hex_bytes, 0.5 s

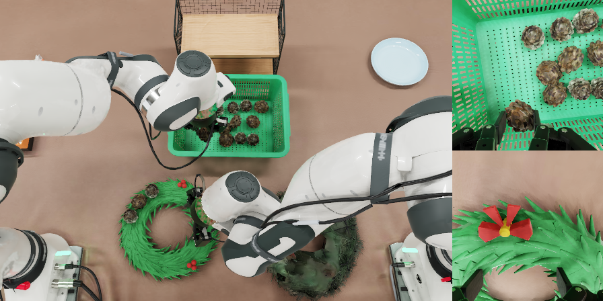R -121 1019 173, -41 91 -8, 19 1 -98, 89. L -79 961 426, 1 100 3, 99 0 -13, 38. Camera 1051, -2 93 36, 100 2 0

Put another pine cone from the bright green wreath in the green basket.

8008008008008008000007F37FA927800800800FF0
